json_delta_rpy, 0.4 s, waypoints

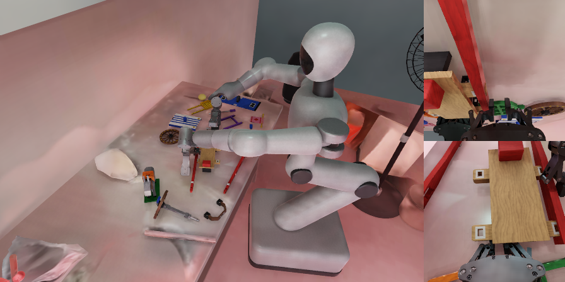R 455 -76 18, -3 71 -71, 100 4 0, 13. L 564 3 51, 2 -50 -87, 100 5 -1, 19. Camera 349 975 1016, 8 -74 -66, -99 -11 0

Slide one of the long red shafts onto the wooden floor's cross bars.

{"right": {"position": {"x": -0.2, "y": 0.2, "z": 0.0}, "grip": 0.00}, "left": {"position": {"x": -10.5, "y": 0.5, "z": -2.1}, "rotation": {"roll": 0.1, "pitch": 0.0, "yaw": 0.0}, "grip": 0.25}}
